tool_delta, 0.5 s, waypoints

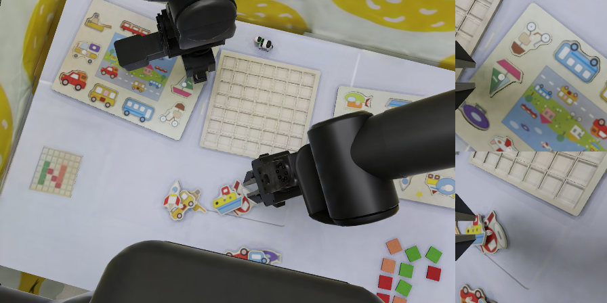R 50 735 48, -32 94 -9, 29 1 -96, 15. L -61 748 281, -4 100 -2, -28 1 96, 17. Camera 821, 0 99 16, 100 0 0

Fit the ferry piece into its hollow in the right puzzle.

R438496554504499510501 L499500500499500499501
